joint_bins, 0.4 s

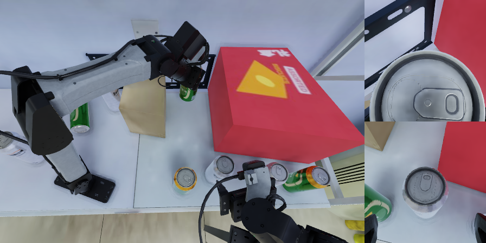R joints 75 41 45 -54 29 31, 134 -137 199, 62 40 -67, 54 -84 -1, 93. L joints -32 103 95 -45 -10 -14, 419 81 210, 59 -18 -79, -26 -96 2, 67. Camera 7 0 693, 44 9 -89, 32 -95 6

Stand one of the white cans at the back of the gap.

128 128 128 128 128 128 240 129 145 117 153 128 129 66
